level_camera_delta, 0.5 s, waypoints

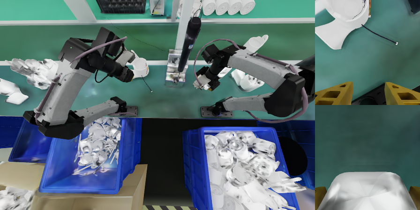R 277 602 319, -1 100 -1, -63 0 77, 88. L -167 458 295, 19 93 32, 85 0 -53, 33. Camera 692, -3 96 28, 100 3 0

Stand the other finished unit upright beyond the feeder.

R512525514500500499482 L500500500500500500501
